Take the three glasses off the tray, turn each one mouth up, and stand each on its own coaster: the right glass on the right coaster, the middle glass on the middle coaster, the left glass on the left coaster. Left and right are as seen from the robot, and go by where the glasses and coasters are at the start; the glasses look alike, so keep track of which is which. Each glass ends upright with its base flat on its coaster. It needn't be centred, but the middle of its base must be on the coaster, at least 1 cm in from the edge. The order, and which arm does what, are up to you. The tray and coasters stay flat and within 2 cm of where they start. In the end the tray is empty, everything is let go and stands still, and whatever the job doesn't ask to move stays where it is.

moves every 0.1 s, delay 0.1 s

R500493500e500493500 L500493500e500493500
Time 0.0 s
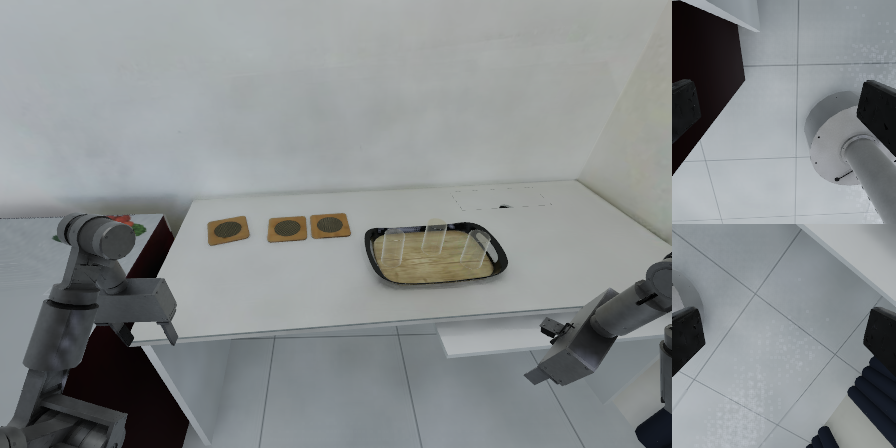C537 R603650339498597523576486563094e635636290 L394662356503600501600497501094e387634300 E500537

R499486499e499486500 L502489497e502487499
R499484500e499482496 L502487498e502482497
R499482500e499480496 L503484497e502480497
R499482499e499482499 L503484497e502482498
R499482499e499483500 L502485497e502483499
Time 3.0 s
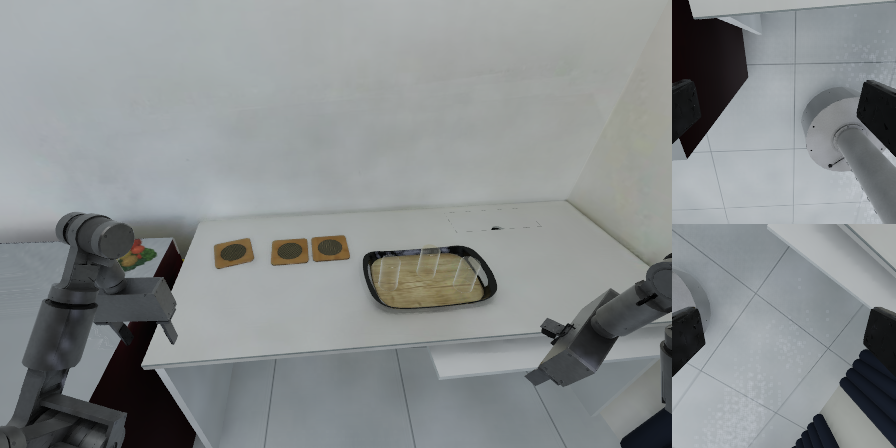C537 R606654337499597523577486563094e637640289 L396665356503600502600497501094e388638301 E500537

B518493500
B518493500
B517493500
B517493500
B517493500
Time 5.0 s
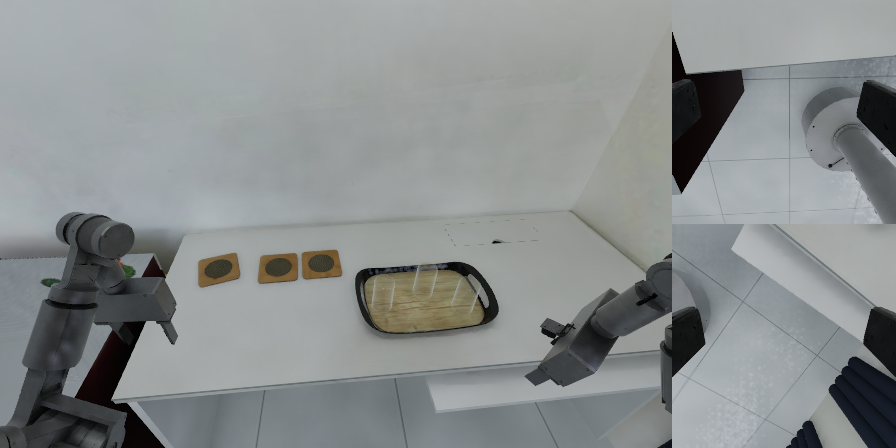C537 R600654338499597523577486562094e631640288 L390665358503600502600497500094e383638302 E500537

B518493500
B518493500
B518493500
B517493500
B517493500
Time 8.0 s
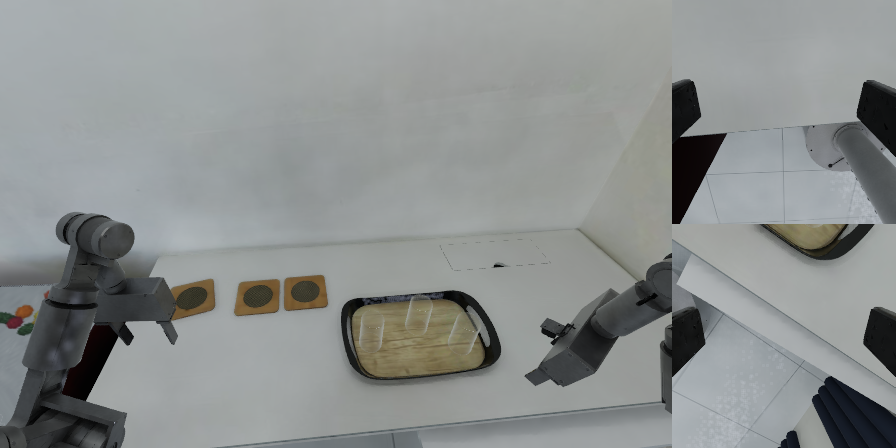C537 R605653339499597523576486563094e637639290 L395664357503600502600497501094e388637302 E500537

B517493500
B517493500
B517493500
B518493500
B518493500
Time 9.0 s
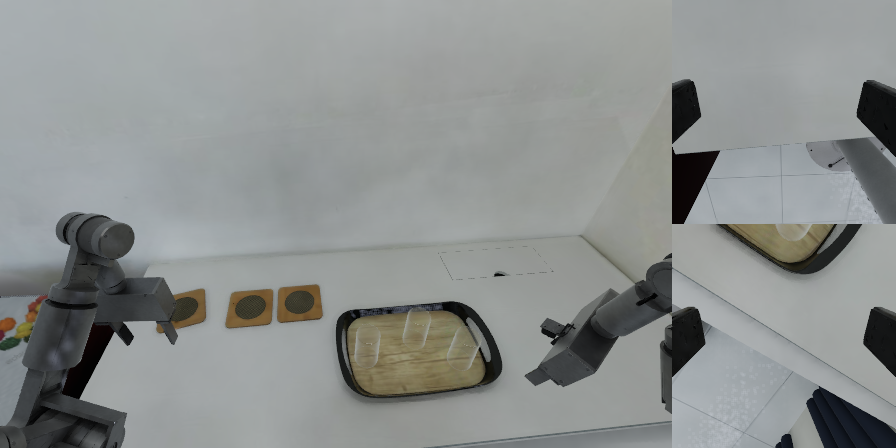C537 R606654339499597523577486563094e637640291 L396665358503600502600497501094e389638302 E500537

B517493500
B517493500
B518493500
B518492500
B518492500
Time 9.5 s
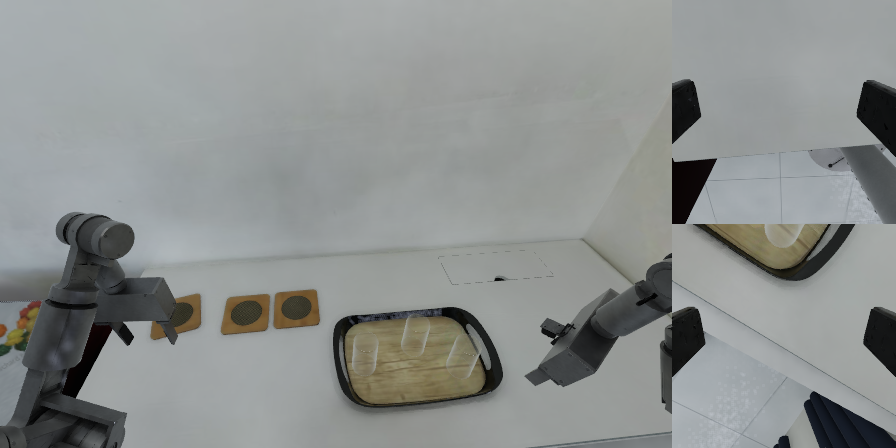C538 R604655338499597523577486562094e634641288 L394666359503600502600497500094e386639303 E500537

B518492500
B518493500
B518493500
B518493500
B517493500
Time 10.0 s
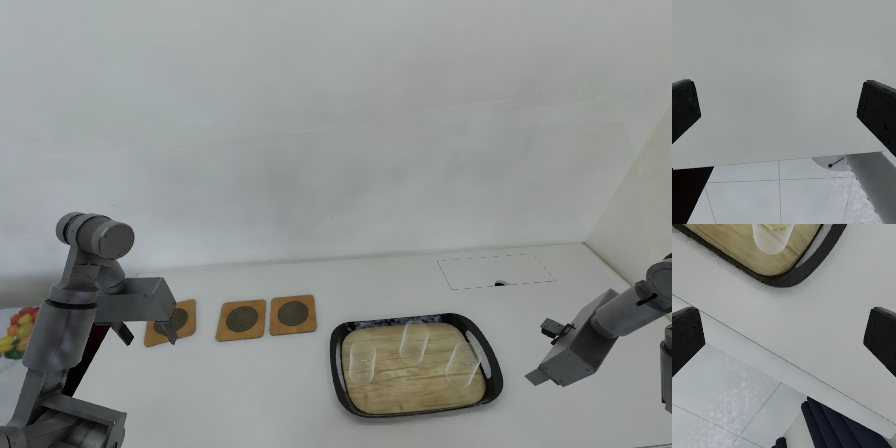C536 R605651339499597523577486563094e636637290 L395662358503600502600497501094e388635302 E500537

B517493500
B517493500
B518493500
B518493500
B518493500
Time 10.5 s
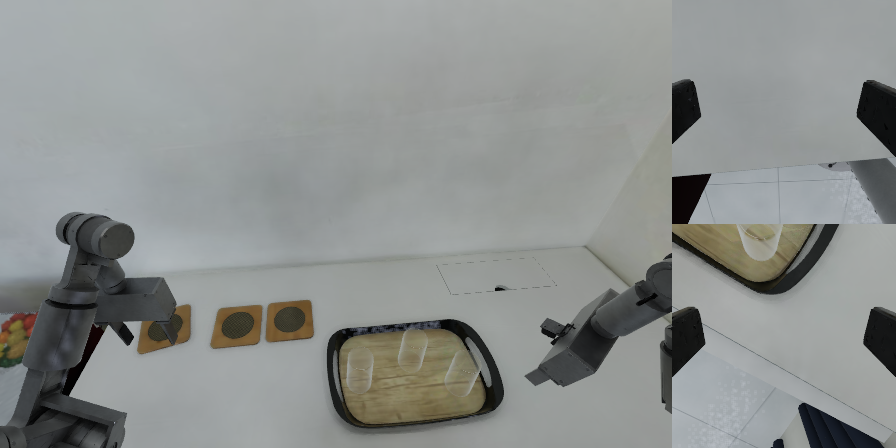C537 R600657335499597523577486562094e631643286 L390667355503600502600497500094e382641300 E500537

B518493500
B518493500
B517493500
B517493500
B517493500
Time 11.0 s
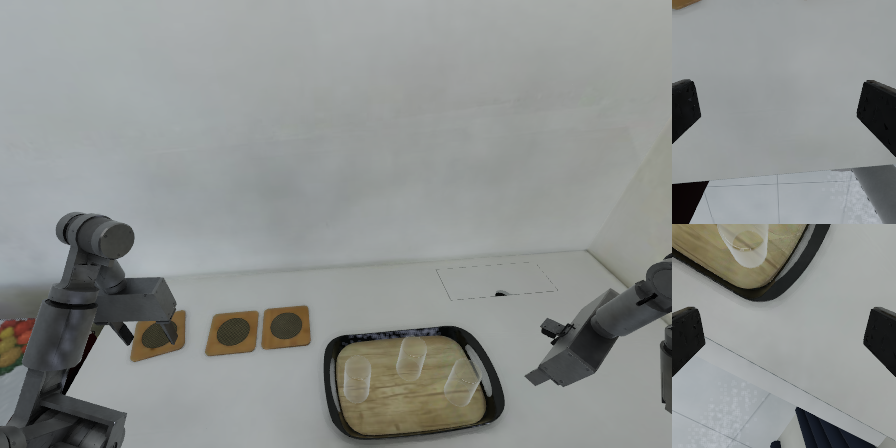C537 R606652341498597523576486564094e637638292 L396663357503600502600497502094e389636301 E500537

B518493500
B518493500
B518492500
B518492500
B518492500
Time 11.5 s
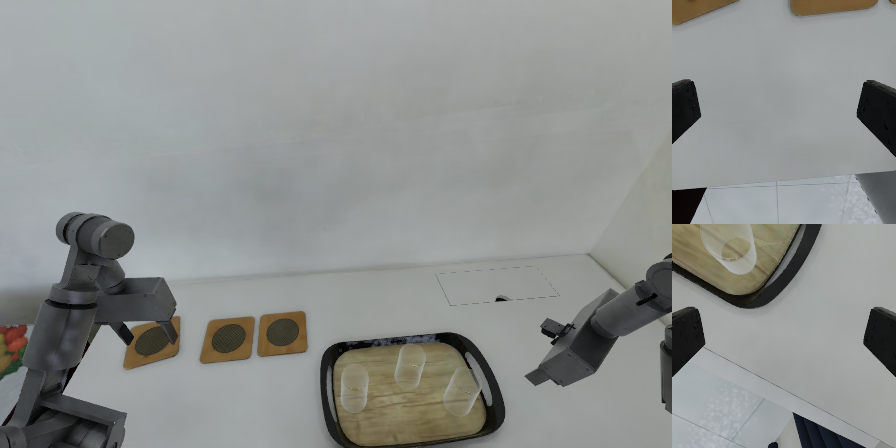C537 R604654338498597523576486563094e636640290 L394665356503600502600497501094e387638301 E500537

B518493500
B518493500
B517493500
B517493500
B517493500
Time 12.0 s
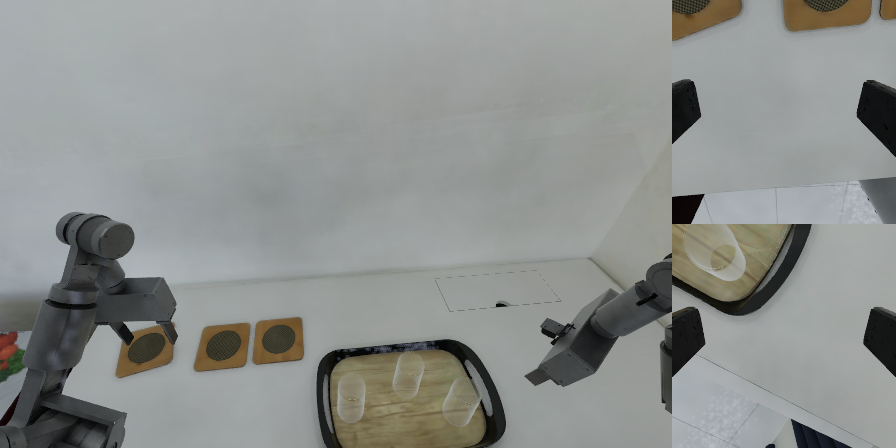C537 R604652337499597523577486562094e635638288 L395663357503600502600497500094e387636301 E500537

B518493500
B518493500
B513494500
B508496500
hold
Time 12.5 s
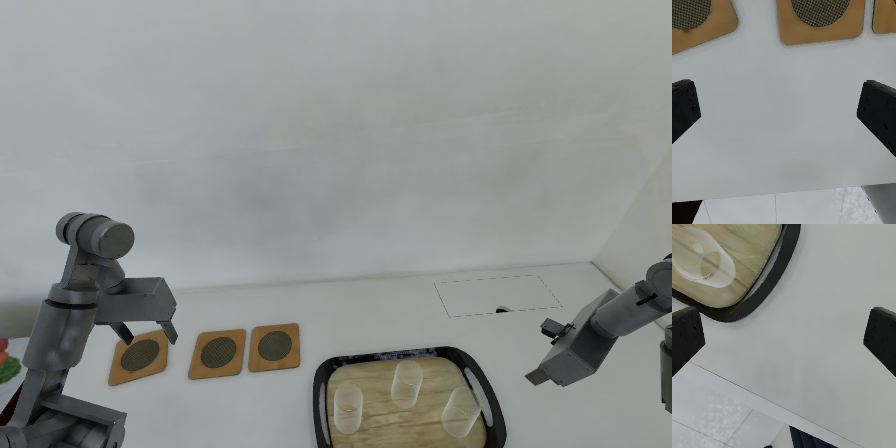C538 R602653332499597523577486563094e633639283 L392663351503600502600497501094e385637295 E500538

hold
hold
hold
E500562
E500562
E500522
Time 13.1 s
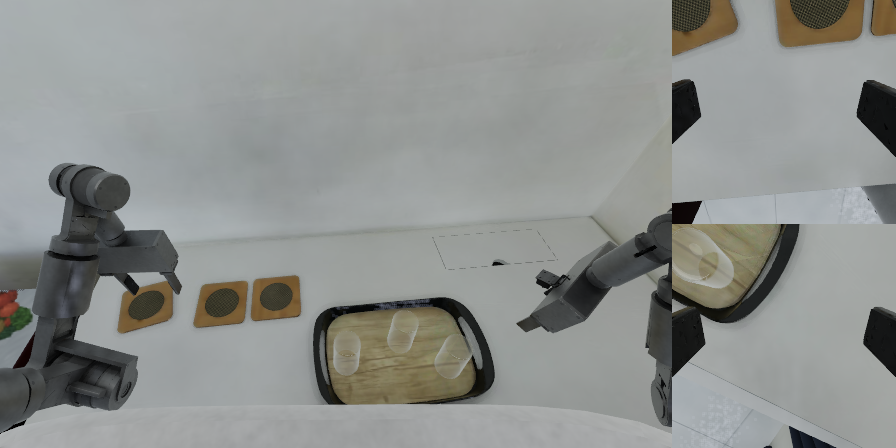C545 R607650337498597523576486564094e638637289 L397661354503600502600497502094e390634298 E500546

hold
hold
R485502500499503500500
R470506500498506501500
R457509500497508501500
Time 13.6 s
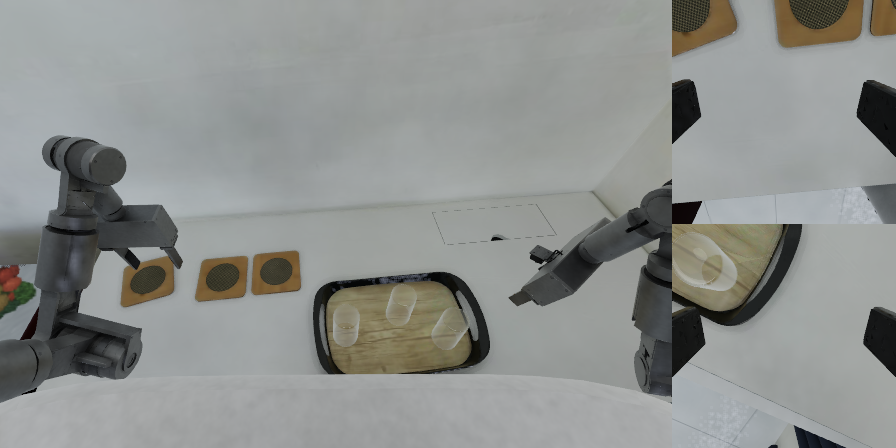C550 R602651333499598522580487559094e633637286 L397661355503600502600497499094e389634300 E500550

R449511500497509501500e463503515
R444511500497509501500e461502513
R444511500496510501500
R442512500496510501500
R443512500497510501500
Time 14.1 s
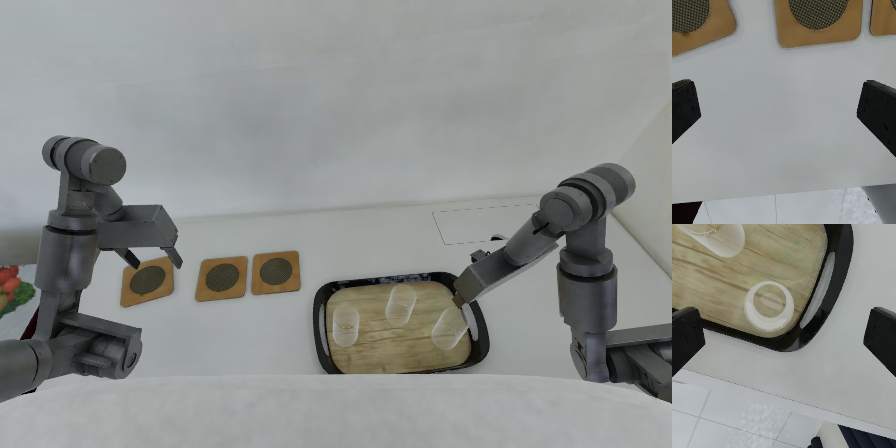C550 R571659334501599514591493541094e608640292 L397661355503600502600497499094e389634300 E500550

R443511499497510501500
R443511499496510501500
R442511500496510502500e456495500
R442511499496511502500e458493499
R443511499497510501500
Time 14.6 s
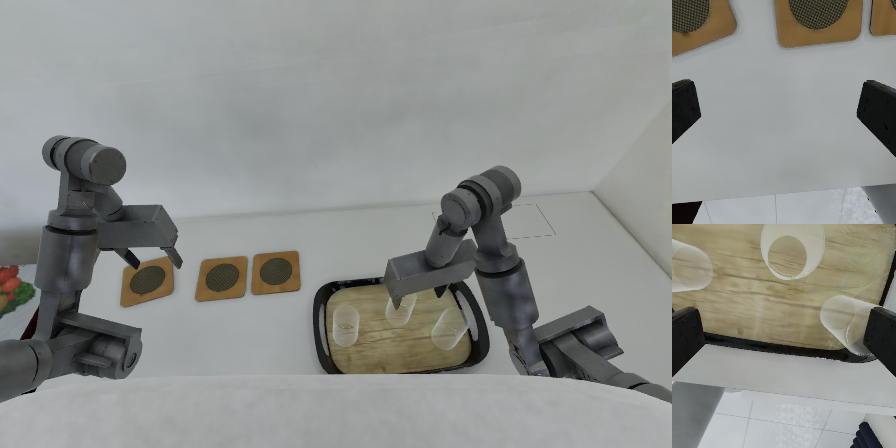C550 R544665334501600508597497523094e585639292 L397661355503600502600497499094e389634300 E500550

R443511500497510501500
R444511499496510501500
R445511499496510501500
R453508498497508501500
R462506499498506501500e481486505
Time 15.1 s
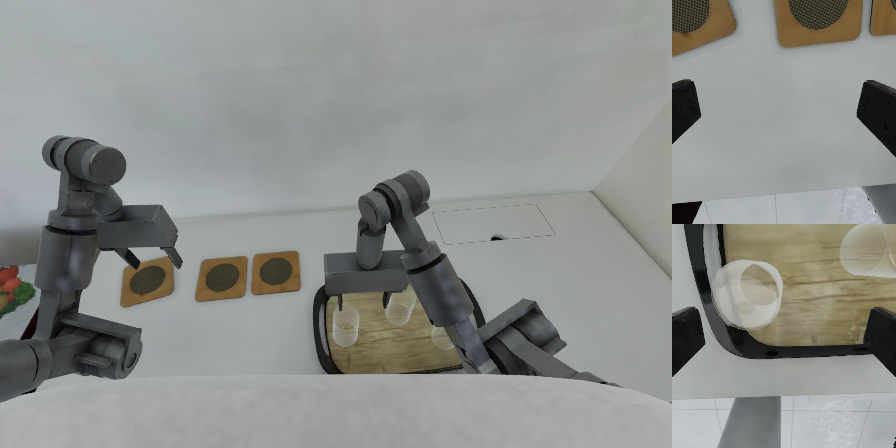C550 R512672334501600500600499503094e563634290 L397661355503600502600497500094e389634300 E500550

R480502500499503501500e494492507
R496499501
hold
hold
R501509501
R502518502
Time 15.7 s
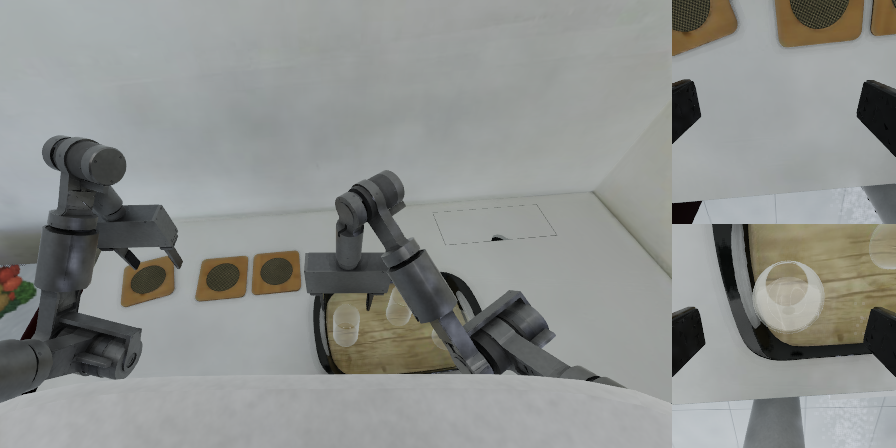C550 R507674335499600500600501500094e560632290 L397661355503600502600497499094e389634300 E500550

R502525501
R502529502
R502529501e513506501
R501529500e514506502
R501525501
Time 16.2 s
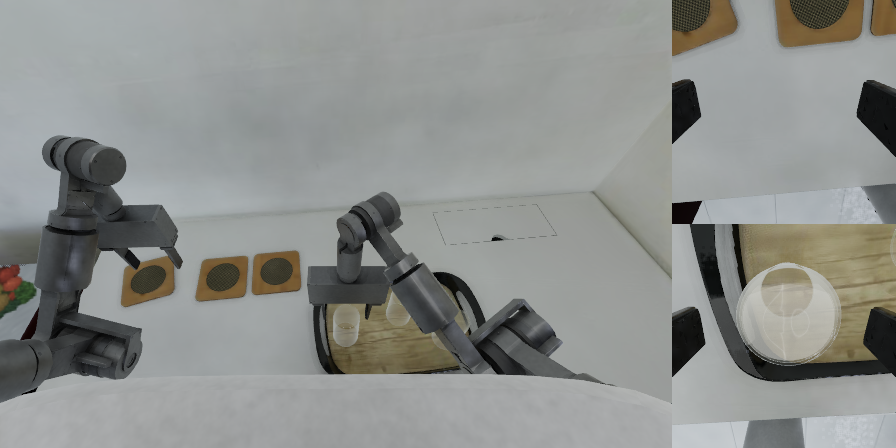C550 R508687335500600500600500500094e563635288 L397661355503600502600497499094e389634300 E500550

R501522500
R501516499
R500511500
R500505500e504499504
Re504498505
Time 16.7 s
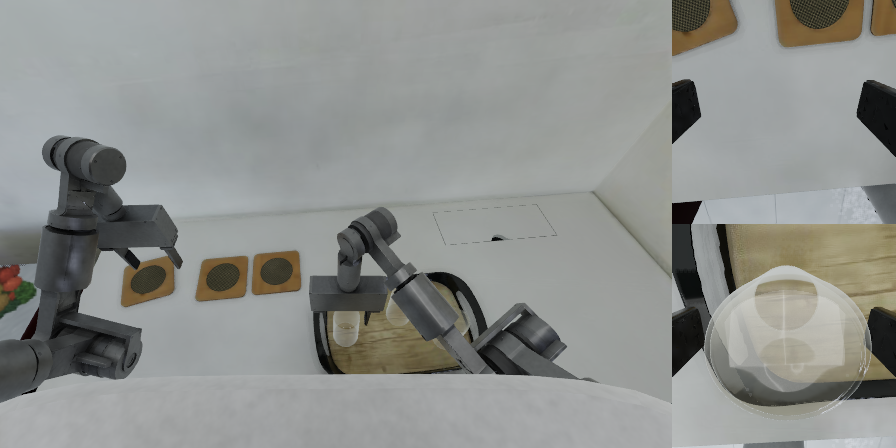C550 R508697335500600499600500500094e565637287 L397661355503600502600497499094e389634300 E500550

hold
hold
hold
R500500500500500499494 L507499499500500496500
R500500500500500499494 L514498498500500492500
R500501500500500500488 L520498498500500489500
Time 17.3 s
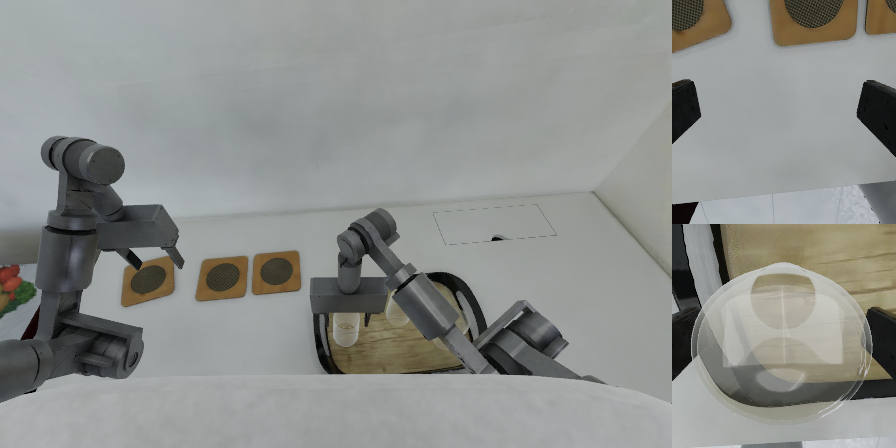C550 R509697335500600499600500500090e567637288 L399661355507600501600493499094e390635299 E500550

R500501500500500500488 L524498497500500487500
R500500500500500500488e506498506 L526497496500500487500
R500500500500500500488e506497507 L527497496500500486500
R500492501501500500488 L527497496500500485500
R499485500501500500488 L527497496500500486500e507504494
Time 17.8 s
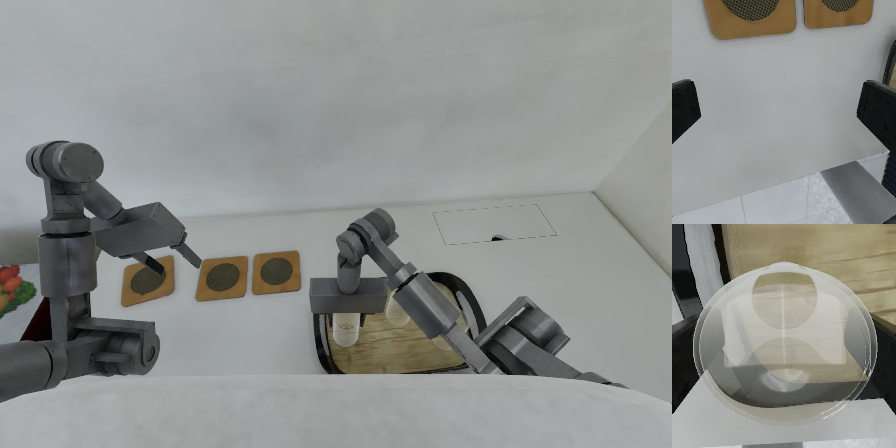C550 R508697335500600500600500500067e568637289 L412660353531595500595469500094e397636297 E500550

R500474500500500500488 L526497497500500486500e505505493
R500464500499500501488 L526497496500500486500
R498465501500500506494e511492515 L527497496500500486500
R498468502500500510494e518497512 L526497496500500485500
R500477502500499515494 L526496496500500485500e505506490
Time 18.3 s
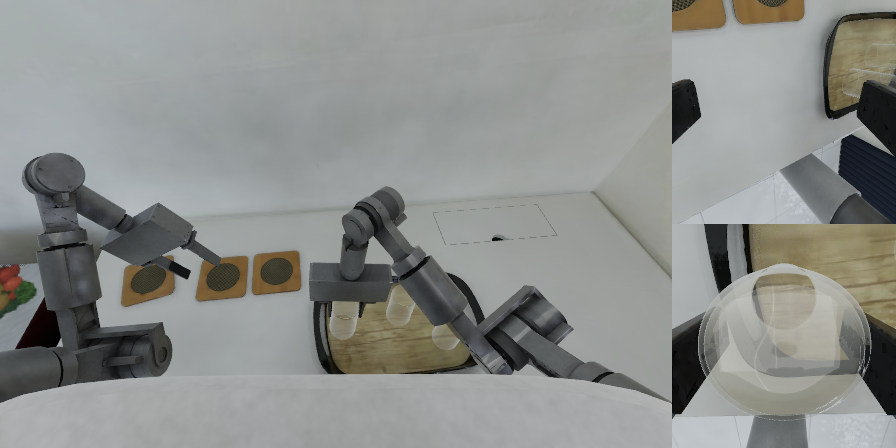C550 R508680336492600500600508499064e571636292 L428658351558581501581442499094e403640293 E500550

R498483502500500519504 L527496496500500486500e503507489
R499487502499500521500 L526497496500500486500
R498487502500500522500 L526497496500500486500
R498487502499500522500 L526497496500500486500
R498488501499499522500 L526497496499500486500
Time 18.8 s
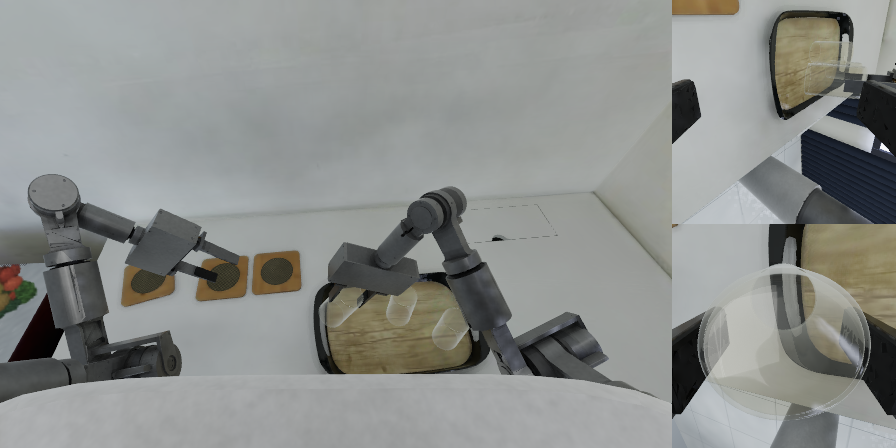C550 R507671338454589501589546500064e583643286 L442657349578563501563422499094e408643287 E500550

R497487501499500523500 L526496496499500485500e504508485
R496486501499500523500 L526496496500500485500e501509483
R496486501499500523500 L525498496500500486500
R497485501499500523500 L525497496500500486500
R497485500499499522500 L525496496500500486500
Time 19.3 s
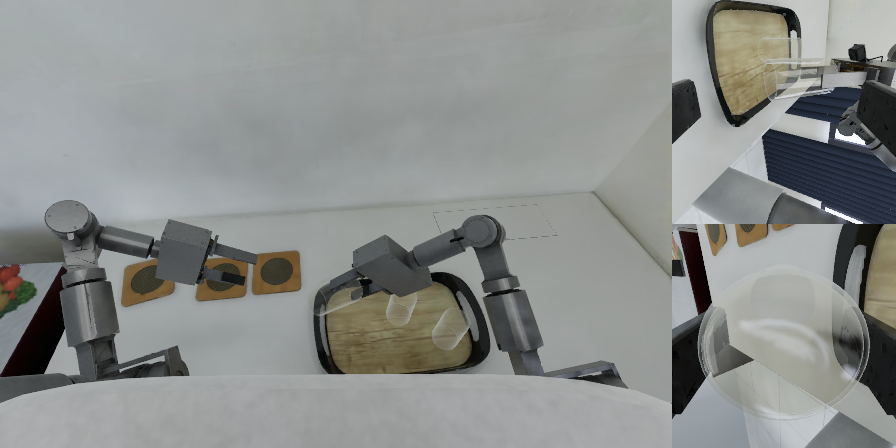C550 R506665340423564501564577501064e590649275 L455655347591542501542409499094e412646280 E500550

R496484500499499522500 L526496496499499486500e501508482
R495483501499500523500 L526496496499499486500e497509481
R496483501499499524500 L524497495500500486500
R496483501498499523500 L524497496500500486500
R496482502498500522500 L524496496500500486500
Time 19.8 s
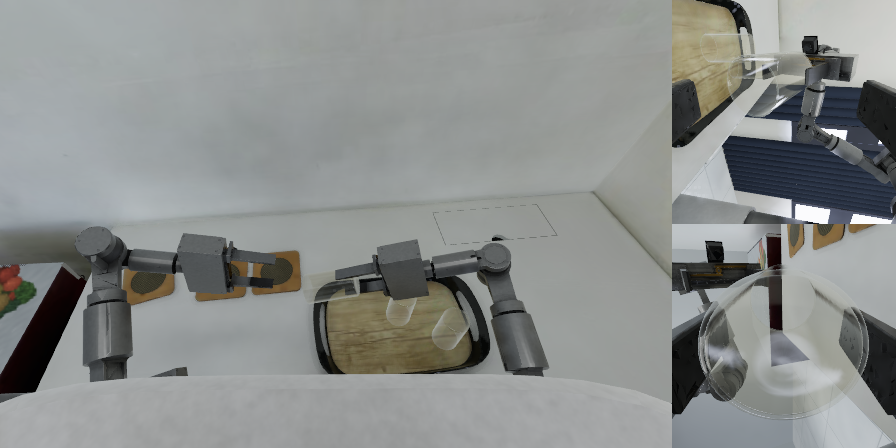C550 R505658342403523501523597501064e590653266 L470653344599514501514401499094e415650272 E500550

R497483502499499519500 L520497497500500489500e495505488
R498486501499499515500 L517497498499500491500e489506489
R498490500499499508500 L508500498499500495500
R499494500
R499495500
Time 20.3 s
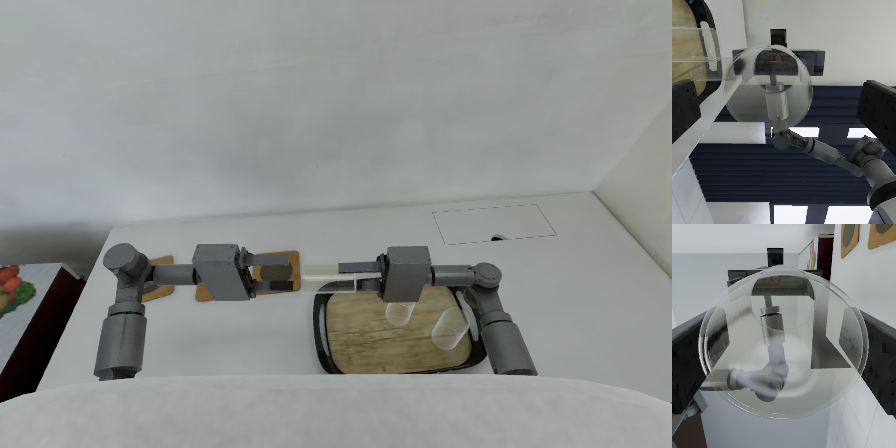C550 R504654343400503501503600500064e587653264 L477653343600500501500400501094e416651269 E500550

R499495499
R499495499
R499495500
R500497500
hold
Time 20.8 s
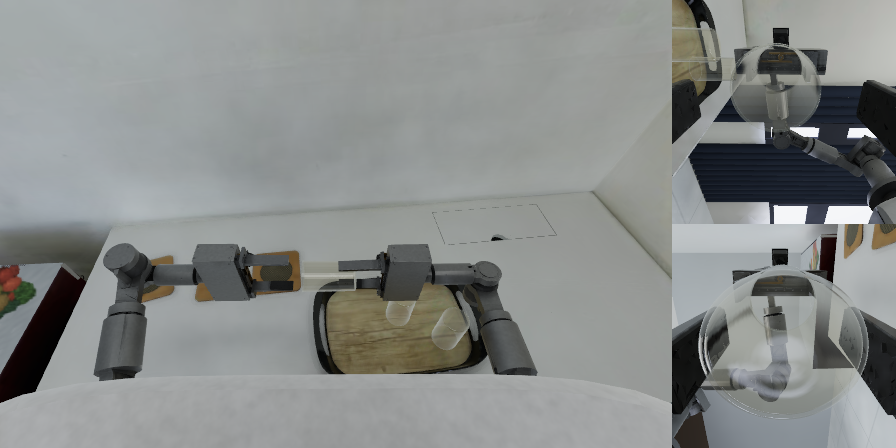C550 R504653343400502501502600500064e587653265 L477653343600500501500400501094e416651269 E500550

hold
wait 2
L507501499
L514502498
L519502497e497503493
L522503498e494504493
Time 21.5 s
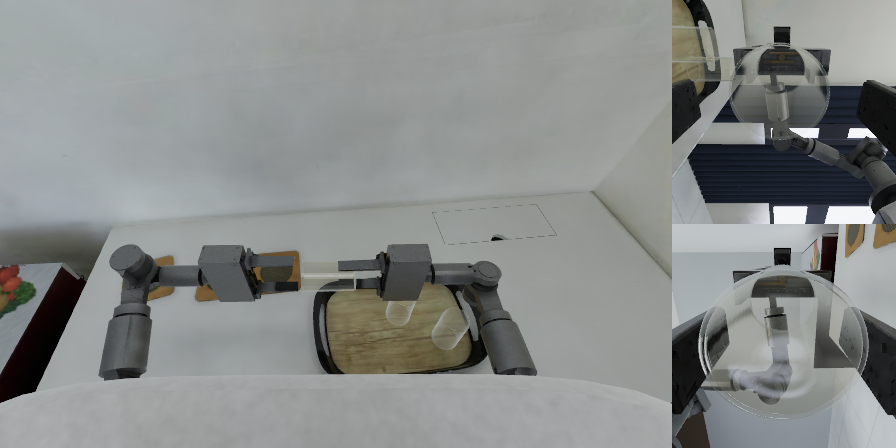C550 R504653343400501500501600500064e587653265 L482653343600500501500400500094e417651268 E500550

L522503498
L523500499
L520500500e495502498
L516500500e487503498
L507501499
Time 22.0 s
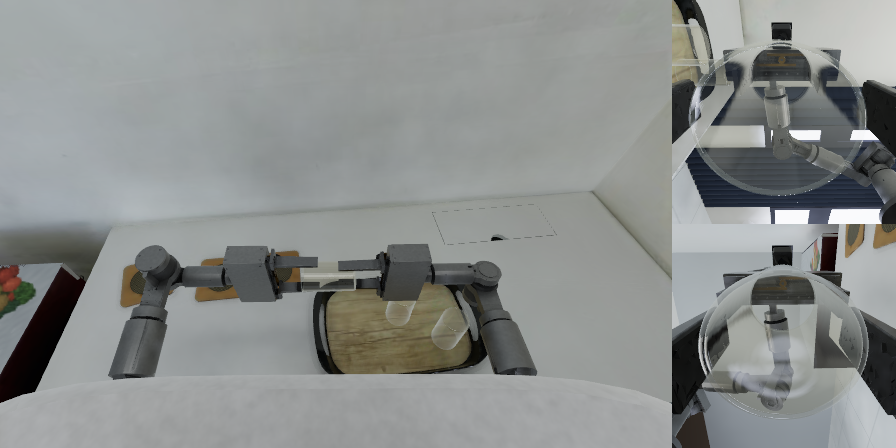C550 R504653343400501500501600500064e587653265 L493653343600500501500400499094e417652265 E500550

hold
hold
hold
L501499500500500500494
L502499500500500500494
L501500500500500500488e490501500
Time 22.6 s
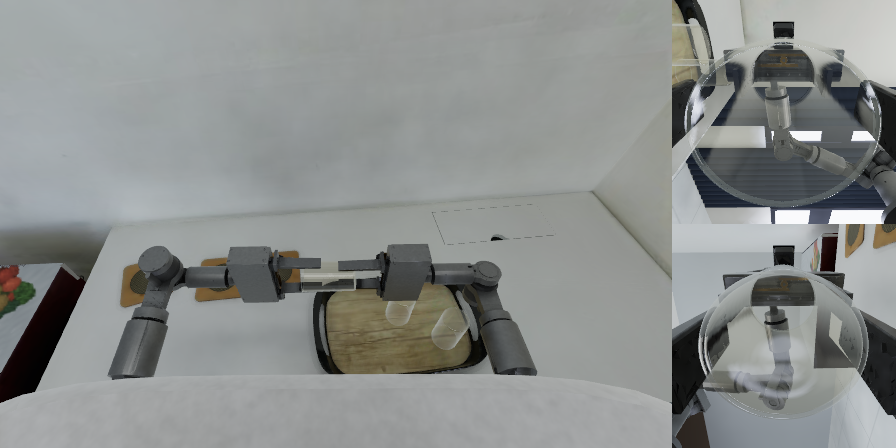C550 R504653343400501500501600500064e587653265 L494654343600500501500400500089e415653265 E500550

L500500500500500500488e489501500
L500500499500500500488
L500499500500500500488
L500499500500500500488
L500499500501500500488
